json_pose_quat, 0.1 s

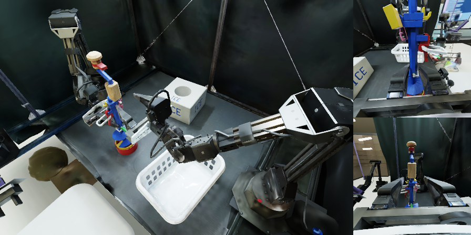R -141 -10 322, 4 96 27, 100 -4 1, 57. L -144 87 162, 3 -100 -6, -100 -3 1, 18. Camera -345 -354 654, 54 42 -73, 62 -79 0
{"right": {"position": [-0.141, -0.010, 0.322], "rotation": [0.547, -0.433, -0.422, -0.579], "gripper": 0.057}, "left": {"position": [-0.144, 0.087, 0.162], "rotation": [0.479, 0.526, -0.504, 0.490], "gripper": 0.018}}

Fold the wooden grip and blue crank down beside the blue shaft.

{"right": {"position": [-0.144, -0.007, 0.332], "rotation": [0.579, -0.395, -0.388, -0.598], "gripper": 0.058}, "left": {"position": [-0.144, 0.088, 0.162], "gripper": 0.000}}
